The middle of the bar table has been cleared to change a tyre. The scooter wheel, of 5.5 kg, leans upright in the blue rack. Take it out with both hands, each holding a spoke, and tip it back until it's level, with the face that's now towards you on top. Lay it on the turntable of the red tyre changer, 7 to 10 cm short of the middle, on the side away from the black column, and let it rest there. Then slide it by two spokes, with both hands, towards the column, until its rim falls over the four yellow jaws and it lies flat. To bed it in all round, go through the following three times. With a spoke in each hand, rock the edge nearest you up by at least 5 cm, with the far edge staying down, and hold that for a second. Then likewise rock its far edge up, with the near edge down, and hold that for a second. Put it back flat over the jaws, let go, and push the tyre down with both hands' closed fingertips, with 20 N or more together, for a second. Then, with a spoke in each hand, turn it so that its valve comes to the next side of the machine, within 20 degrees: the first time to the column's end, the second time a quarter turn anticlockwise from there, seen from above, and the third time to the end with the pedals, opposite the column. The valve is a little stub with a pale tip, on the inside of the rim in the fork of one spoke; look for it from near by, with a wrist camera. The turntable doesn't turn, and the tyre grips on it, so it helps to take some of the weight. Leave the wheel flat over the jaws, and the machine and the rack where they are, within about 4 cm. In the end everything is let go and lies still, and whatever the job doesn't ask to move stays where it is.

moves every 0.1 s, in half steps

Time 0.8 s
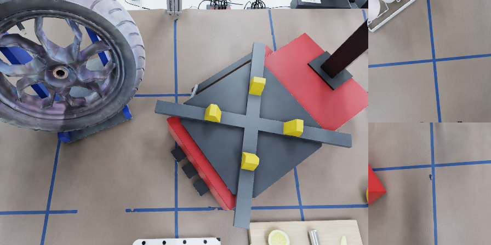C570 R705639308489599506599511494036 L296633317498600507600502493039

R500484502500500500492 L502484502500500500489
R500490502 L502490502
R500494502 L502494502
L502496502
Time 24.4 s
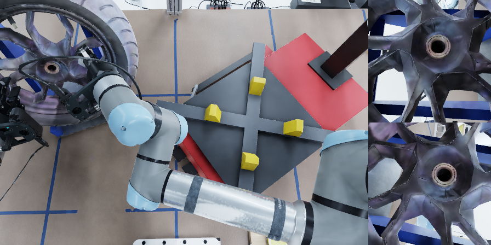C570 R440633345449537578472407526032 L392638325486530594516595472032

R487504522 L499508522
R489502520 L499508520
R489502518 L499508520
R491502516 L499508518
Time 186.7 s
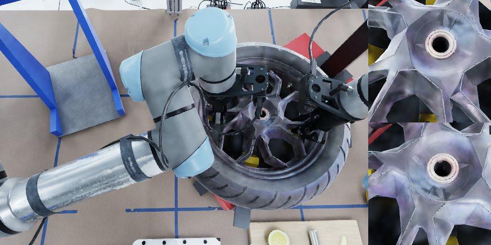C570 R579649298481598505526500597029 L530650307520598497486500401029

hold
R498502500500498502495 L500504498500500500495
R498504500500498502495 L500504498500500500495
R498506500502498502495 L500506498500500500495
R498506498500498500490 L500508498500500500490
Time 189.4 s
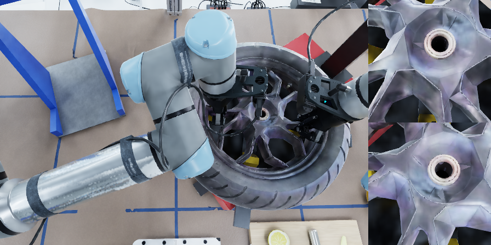C570 R578650298480598505525501597014 L530650307520598497486500401013

R496488504 L506480504
R496486504 L508478506
R496484504 L508476506
R496482504 L506472510
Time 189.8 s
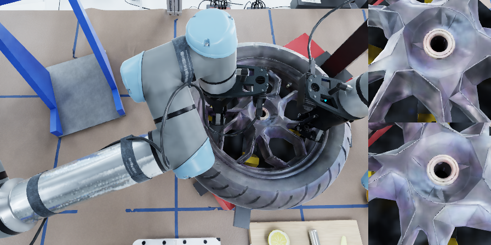C570 R578649299480598505525501597014 L530650307520598497487499401013

R494480506 L506470510
R494478508 L506468512
R494478508 L506468514
R494478508 L506468514
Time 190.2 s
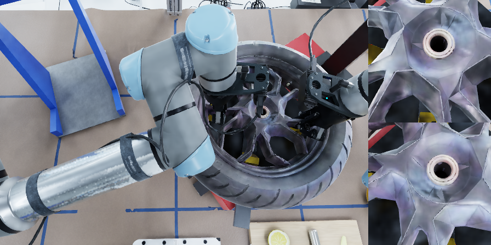C570 R578647299480598505525501597014 L530648308520598497487499401013

R494478508 L506468514
R494480508 L506470512
R496482506 L508470512
R496484504 L508474510
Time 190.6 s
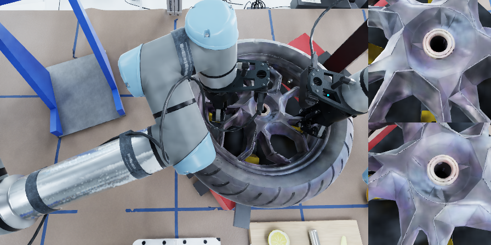C570 R578646300480598505525501597014 L530647308520598497487499401013

R496488502 L508478508500500498490
R496490502498500502490 L508480508
R496492502 L508482506498500498490
R496492502496500502490 L508484506496500500490
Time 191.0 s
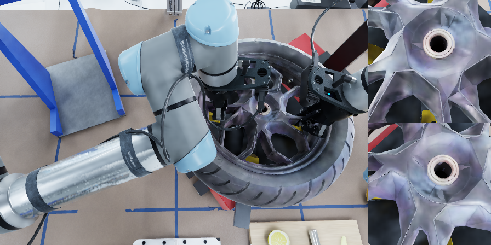C570 R578645300480598504526501597014 L530646308519598496487498401013

R496494502494498502490 L508484506
R496494502 L508484506496500500490
R496494502 L508484506
R496494500 L508484506
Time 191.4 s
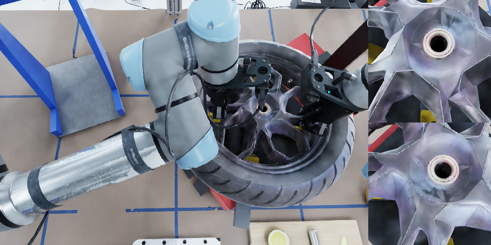C570 R578645300480598502525504597014 L530646308518598494487496401013

R496494500498500502490 L508484506498500498490
R496494500 L508484506
R496494502 L508484506
R496494502 L508484506
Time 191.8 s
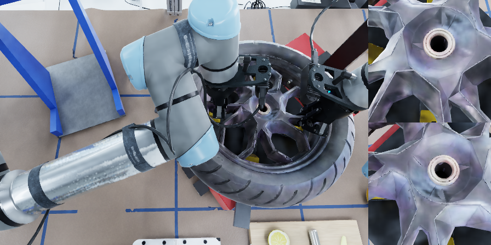C570 R578645300480598501525504597014 L530646308518598492487495401013

R496496502 L508484506
R496496502 L508484506
R496496502 L508484506
R496496502 L508484506
R496494502 L508484506
R496494502 L508484506
R496494502 L508484506
R496494502 L508484506
R496494502 L508484506
R496494502 L508484506
R496496502 L508484506
R496496502 L508484506
R496496502504498500490 L508484506504500496490
R496496502 L508484506506500496490
R496494502 L508484506508500496490
R496494502506498500490 L508484504508500496490
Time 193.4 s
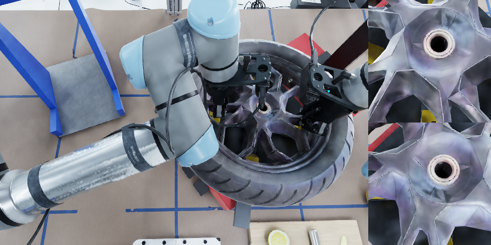C570 R578645301480598502525503597014 L530646309519598493487496401013

R496494500 L508488502506500496490
R496494500506500500490 L508488502506500496490
R494494500 L508488502
R494494500 L506488502
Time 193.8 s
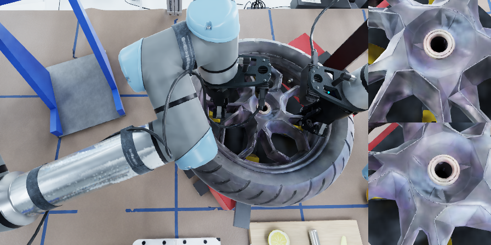C570 R578645301481598503525502597014 L530645309519598495487498401013

R494494500 L506488502
R496494500 L508488502
R496494500 L508488502
R496494500 L508488502
R496494500 L508488502
R496496500 L508488502
R496496500 L508488502
R496496500 L508488502
R496494500 L508488502
R496494500 L508488502
R496494500 L508488502
R496494500 L508488502
R496494500 L508488502
R496494500 L508488502
R496492502 L508486504
R496490502 L508484504
R496486504 L508480506
R496484506 L508476508
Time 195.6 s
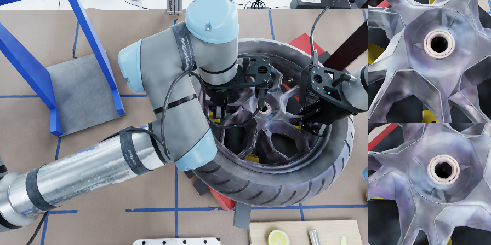C570 R578645301481598504526501597014 L530645309520598496487498401013

R496480508 L508474510
R496480508 L508470512
R498480510 L510470512
R498480508 L510470512
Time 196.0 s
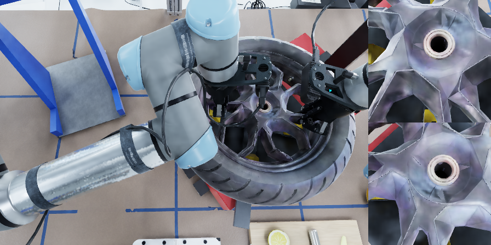C570 R578643301481598504526501597014 L530644310520598496487498401013

R498480508 L510470512
R498482508 L510472510
R496486506 L508474510
R496488504 L508478508
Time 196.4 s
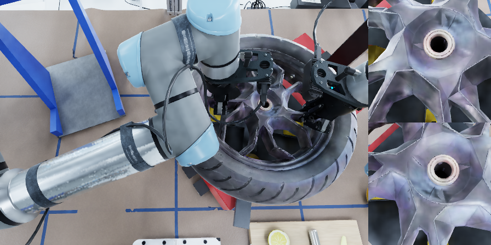C570 R578642302481598504526501597014 L530643310520598496487498401013

R496490504 L508480506
R496492502498498502490 L508482506498500498490
R496492502496498504490 L508482506496500500490
R496492502492498504490 L508484504494500500490
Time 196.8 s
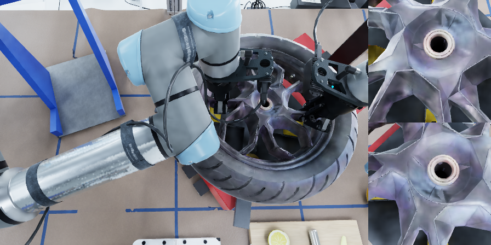C570 R578642302480598503525502597014 L530642310519598494487497401013

R496494500490498504490 L508484504492500500490
R496494500488500504490 L508484504490500500490
R496494500488500504490 L508484504488500500490
R496494500488500504490 L508484504488500500490
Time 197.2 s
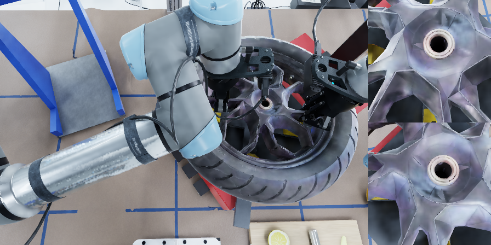C570 R578642302479598498525507596014 L530642310518598490487492401013

R496494502490500502490 L508484506490500500490
R496494502492500502490 L508484504492500500490
R496494502494498502490 L508484504
R496494502 L508484504
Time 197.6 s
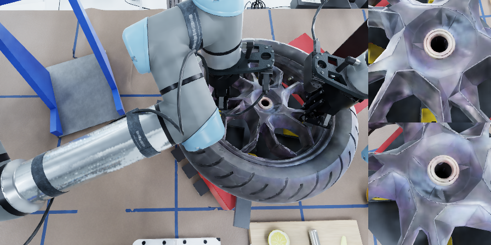C570 R578642302479598494525511596014 L530642310517598486487488402013

R496496502496498502490 L508484504498500498490
R496496502 L508484504
R496496500 L508484506
R496494500 L508484506
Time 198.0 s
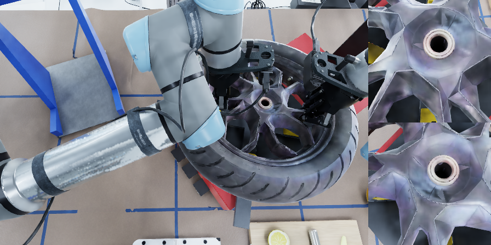C570 R578642302478597493525513596014 L530642310517597485487487402013

R496494500 L508484506
R496494500 L508484506
R496494502 L508484506
R496494502 L508484506
R496494502 L508484506
R496494502 L508484506
R496496502 L508484506
R496496500 L508484506
R496496500 L508484506
R496496500 L508484506
R496494500 L508484506
R496494500 L508484504
R496494500 L508484504
R496494500 L508484504
R496496500 L508484506
R496496500 L508484506
R496496500 L508484506
R496494500 L508484506
R496494502 L508484506
R496494502504500502490 L508484506504500498490
R496496502506500500490 L508484506506500496490
R496496502510500500490 L508484506510500496490
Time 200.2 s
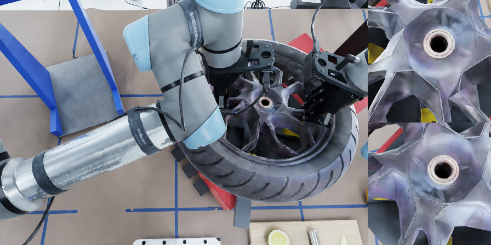C570 R578641302478597494525512596014 L530642311517597485487487402013

R496496500512500500490 L508484504512500496490
R500500500500500500490 L500500500500500500490
R500500500500500500490
hold
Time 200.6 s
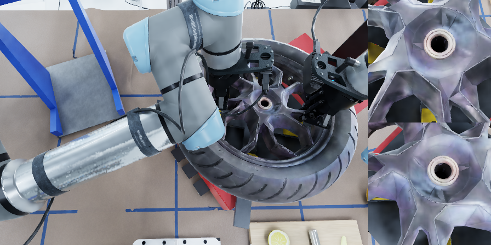C570 R578642302479598496525509596014 L530643310517597485487487402013

L502492502
R502496502 L504486504
R502496502 L504484504
R502494502 L504484506
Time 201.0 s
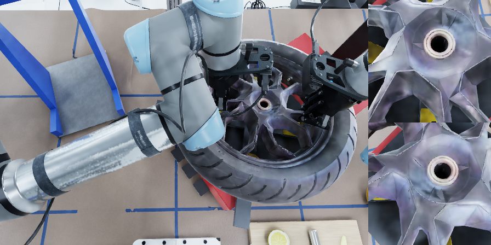C570 R578642302479598495525510596014 L530644310516597485487487402013

R502494502 L504484506
R502494502 L502486506
R502496502 L502486506
R502496502 L502486506
R500496502 L502488506
R500496502 L502488506
R500496502 L502488508
R500496502 L502488508
R500496502 L502488508
R500496502 L502488508
R500496502 L502488508
R500496502 L502488508
R500496502 L502488508
R500496502 L502488508504500498490
R500496504504500500490 L502488508506500498490
R500496504506500500490 L502488508508500498490
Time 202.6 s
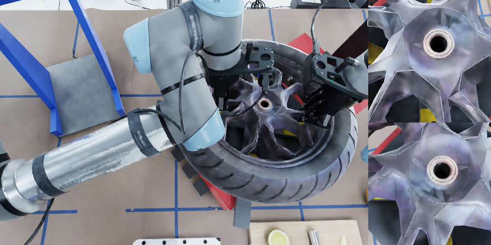C570 R578642302479598495526511596014 L530643310517597485487487402013

R500496504510500500490 L502490508512500498490
R500498502512500498490 L502492506512500498490
R500498500514500497490 L502494504514500496490
R500498502514500497490 L502492504514498496490
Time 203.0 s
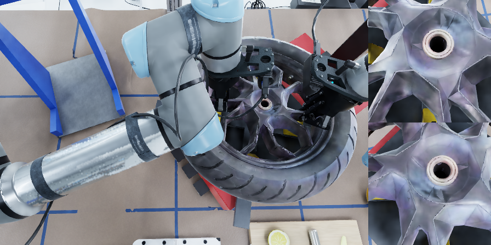C570 R578642302480598499526506596014 L530643310517598490486492401013

R500496502512500498490 L502492506514498496490
R500496502512500498490 L502492506512498496490
R500496502508500500490 L502492506510500498490
R500496500508500500490 L502492506508500498490
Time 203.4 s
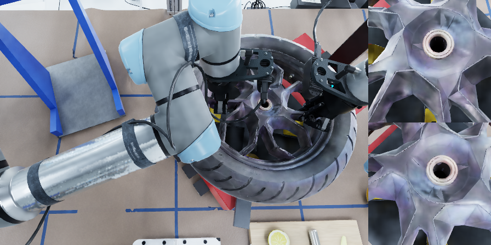C570 R578642302481598503526502597014 L530643310519598494487496401013

L502492504506500498490
L502492504
L502492504
L502492504
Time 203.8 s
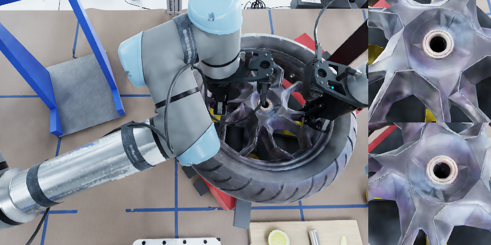C570 R578642302481598505526500597014 L530643310519598495486498401013

L502492506
L502492506
L502492506
L502492506
L502492506
L502492506
L502492506
L502492504
L502492504
R498498500 L502492504
L502494504
R498500498 L502494502
R498502498 L502496502
L502496502
R498502498 L502496502
R498502498 L502496500
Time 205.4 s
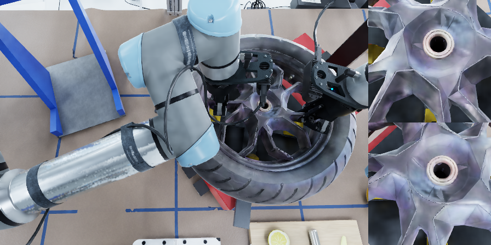C570 R578643302481598505526500597014 L530643310519598495486498401013

R498504498 L502496500
R498504496 L502496500
R498504496 L502496500
R498504496 L502496500
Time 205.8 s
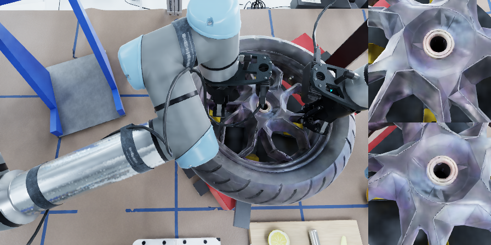C570 R578643301481598505526500597014 L530644310519598495486498401013

R498504496 L502496500
R498504496 L502496500
R500504498 L502494500
L502494502
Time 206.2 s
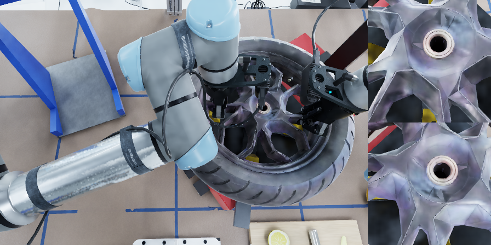C570 R578644301481598505526500597014 L530645309519598495486498401013

R500502500 L504494502
L504492504
L504492504
R500500500504500500490 L504492504506500498490
R500500502506500500490 L504492504508500498490
R500498502508500498490 L504492504510500498490
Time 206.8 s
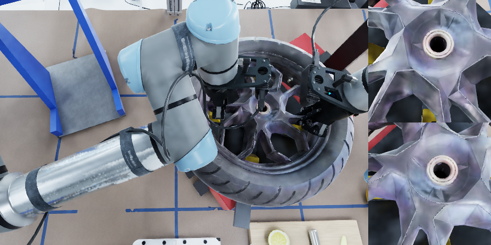C570 R578645301481598506526499597014 L530645309519598497486499401013

R500496502510500498490 L504490504512500498490
R498496502512500498490 L502490506512500498490
R498496502512500498490 L502490506512500496490
R498496502512500500490 L502490506512500496490
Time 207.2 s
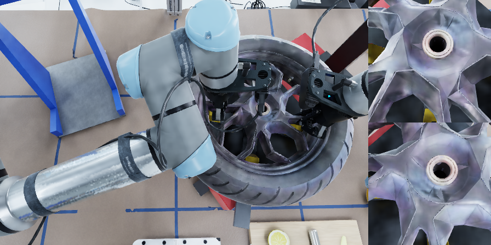C570 R578645301482598510526495596014 L530645309519598501486503401013

R498496502510500500490 L504490506512498496490
R500496500508500500490 L504490504510498496490
R500496500508500500490 L504490504508498498490
R500496500 L504490504506500498490
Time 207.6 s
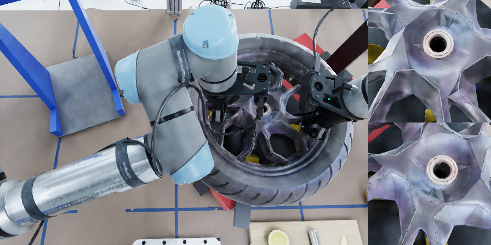C570 R578645301483598513526492596014 L530645309520598504487507401013

R498496502 L504490504
R498496502 L502490506
R498496502 L502490506
R498496502 L504490504
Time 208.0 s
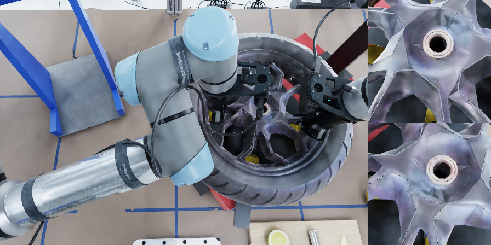C570 R578645301483597515526490596014 L530645309520598505486508401013

R498496502 L504490504
R500496500 L504490504
R500496500 L504490504
R500496500 L504490504
R498496502 L504490504
R498496502 L504490506
R498496502 L502490506
R498496502 L502490506
R498494500 L502488504
R498492500 L502488504
R498488498 L502484502
R498486498 L502480500
R498482496 L502478500
R498480494 L502474498
R498480494 L502474498
